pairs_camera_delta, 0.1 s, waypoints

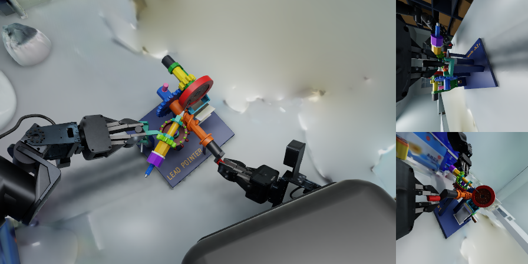R 69 86 796, -83 -35 44, 54 -29 79, 16. L -137 -1 730, 82 -12 56, -29 -93 23, 17. Camera 907, 0 -25 -97

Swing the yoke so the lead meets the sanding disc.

R: position x=+10 y=-9 z=+2 rotation rx=+0.2 ry=+0.0 rz=-0.2 grip=-16 | L: position x=+0 y=+0 z=+0 grip=-17
